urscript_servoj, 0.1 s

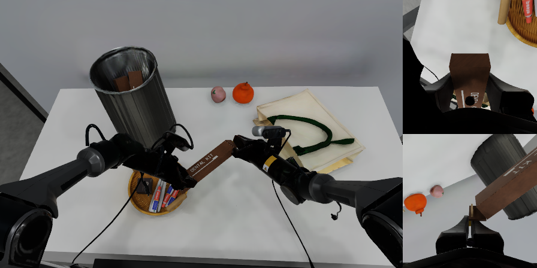R joints 27 110 -43 -10 -41 40, 385 -24 206, 73 59 -35, -35 76 54, 3. L joints -15 94 -49 -46 45 63, 273 115 185, 7 -57 -82, 72 60 -35, 44. Camera -9 7 851, 54 10 -84, 7 -99 -8
servoj([0.4717, 1.9200, -0.7519, -0.1687, -0.7076, 0.7054]) # right
rq_move(248) # right
servoj([-0.2618, 1.6463, -0.8591, -0.8107, 0.7932, 1.1001]) # left
rq_move(142) # left

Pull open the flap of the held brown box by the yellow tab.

servoj([0.4844, 1.8871, -0.7719, -0.1567, -0.6543, 0.2932]) # right
rq_move(251) # right
rq_move(147) # left
